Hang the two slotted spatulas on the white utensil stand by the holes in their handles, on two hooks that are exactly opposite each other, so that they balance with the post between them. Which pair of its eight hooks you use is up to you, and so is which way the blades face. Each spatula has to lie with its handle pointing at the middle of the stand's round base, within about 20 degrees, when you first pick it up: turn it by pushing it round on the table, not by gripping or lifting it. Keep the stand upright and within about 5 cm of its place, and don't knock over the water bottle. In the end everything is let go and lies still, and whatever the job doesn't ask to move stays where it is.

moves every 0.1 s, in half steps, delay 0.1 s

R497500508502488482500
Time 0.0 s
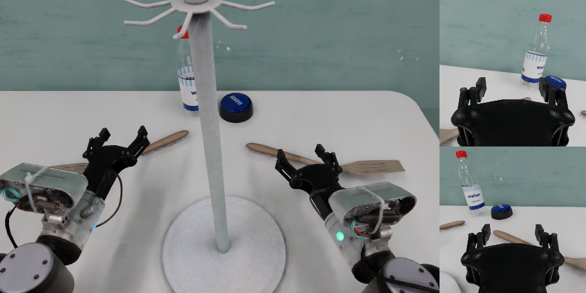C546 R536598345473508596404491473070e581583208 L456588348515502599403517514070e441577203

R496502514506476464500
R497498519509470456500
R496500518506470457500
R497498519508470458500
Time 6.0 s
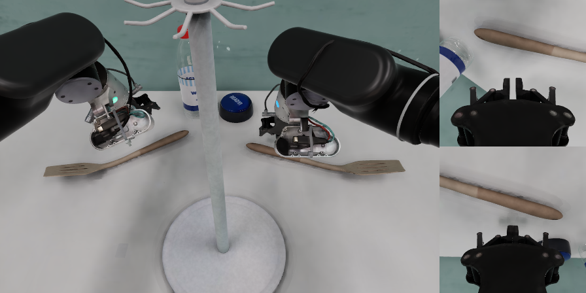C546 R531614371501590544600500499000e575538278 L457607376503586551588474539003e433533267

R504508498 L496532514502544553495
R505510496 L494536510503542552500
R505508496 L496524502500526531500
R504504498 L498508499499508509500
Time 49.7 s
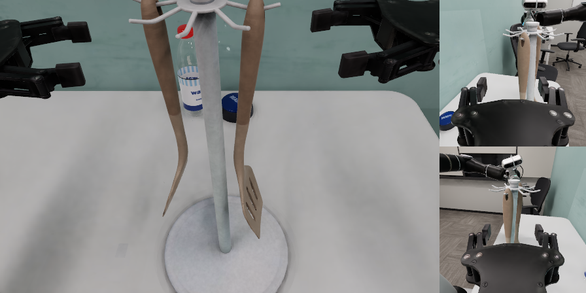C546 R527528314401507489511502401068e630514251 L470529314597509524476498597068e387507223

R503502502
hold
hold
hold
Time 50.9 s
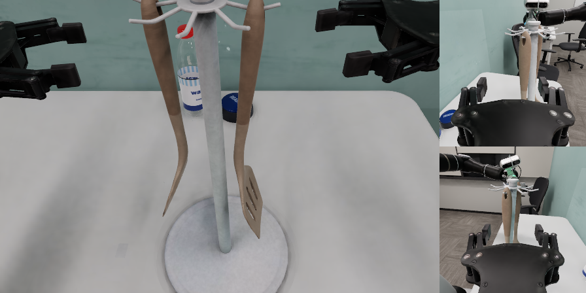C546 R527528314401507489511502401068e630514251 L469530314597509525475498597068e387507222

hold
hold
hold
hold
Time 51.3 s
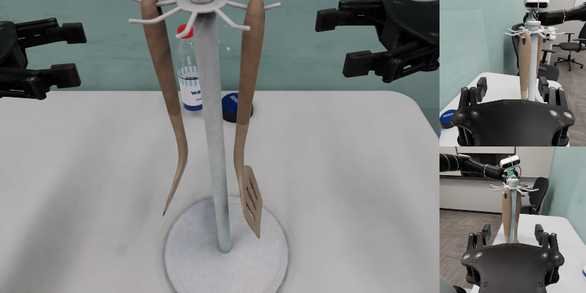C546 R528528314401507489511502401068e630514251 L469530314597509525475498597068e387507222

done
